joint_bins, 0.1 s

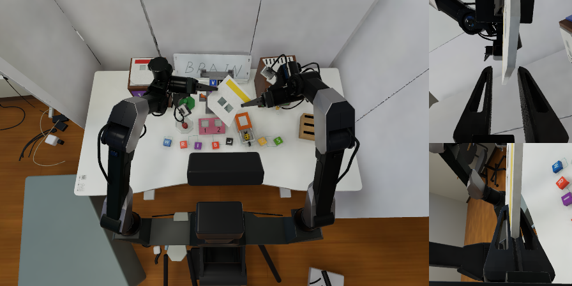R joints 11 122 -97 49 78 -17, 359 -101 274, -14 97 -19, 48 -10 -87, 5. L joints -20 131 -86 -48 -79 123, 411 4 293, -17 -98 3, 48 -11 -87, 29. Camera -10 8 983, 32 0 -95, -2 -100 0

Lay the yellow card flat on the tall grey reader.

128 128 128 128 128 128 0 127 128 127 129 129 128 74
